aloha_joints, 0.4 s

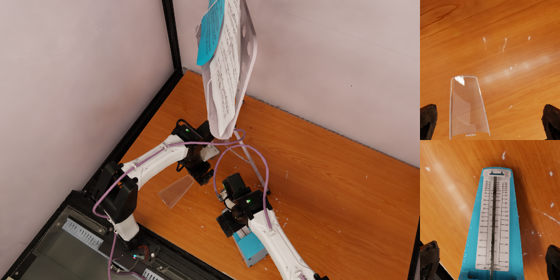R joints 53 112 96 -70 -1 -8, 227 11 114, 2 8 -100, 88 -47 -2, 88. L joints -14 99 79 -70 7 4, 300 211 109, -3 -11 -99, -30 -95 11, 88. Camera 14 -5 1056, 40 22 -89, 49 -87 0
[-0.239, 1.732, 1.382, -1.219, 0.114, 0.070, 0.99, 0.929, 1.952, 1.683, -1.226, -0.016, -0.133, 0.99]

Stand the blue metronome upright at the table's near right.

[-0.206, 1.745, 1.406, -1.225, 0.004, 0.111, 1.00, 0.947, 2.374, 2.026, -1.620, 0.044, -0.086, 1.00]
